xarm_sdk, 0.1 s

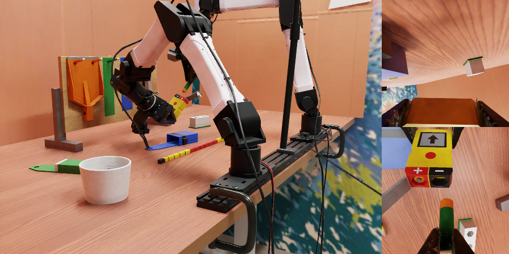R 372 -115 197, 26 6 -96, 94 -26 24, 13. L 405 -31 73, -10 -82 -57, 94 -27 22, 52. Camera -320 965 277, 53 -83 -19, -84 -54 0
right.set_servo_cartesian([372.2, -114.7, 196.6, 166.3, -6.8, 76.4])
right.set_gripper_position(111)
left.set_servo_cartesian([404.6, -30.6, 72.7, 158.7, 52.3, 56.6])
left.set_gripper_position(451)

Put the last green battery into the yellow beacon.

right.set_servo_cartesian([373.9, -112.2, 200.6, 165.9, -7.8, 76.6])
right.set_gripper_position(0)
left.set_servo_cartesian([404.6, -30.6, 72.7, 158.8, 52.3, 56.8])
left.set_gripper_position(90)
